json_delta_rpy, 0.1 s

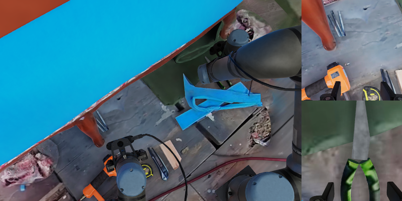R 455 -624 53, -2 1 -100, -7 -100 -1, 77. L 364 -34 248, 41 -12 -91, -28 -96 0, 61. Camera 153 0 1268, 30 -21 -93, -57 -82 0

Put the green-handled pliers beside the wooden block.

{"right": {"position": {"x": 0.1, "y": -0.1, "z": -0.6}, "grip": 0.89}}
